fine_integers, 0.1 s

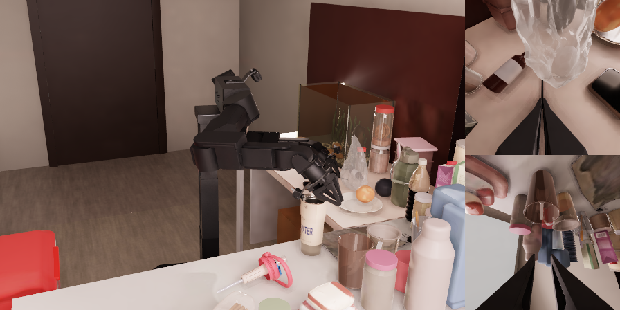R 315 -757 265, 59 -39 -70, 55 83 0, 25. L 626 20 13, 52 -60 -61, -76 -65 -1, 2. Base. Camera -208 -2018 896, 15 93 -34, 99 -16 0
31539,-75673,26550,6846,22704,-2863,2544,62602,2008,1261,22955,-10592,11435,241,0,0,0

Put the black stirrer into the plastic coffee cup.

31549,-75671,26541,6854,22710,-2850,2558,62548,1872,1266,22936,-10598,11438,0,0,0,-3
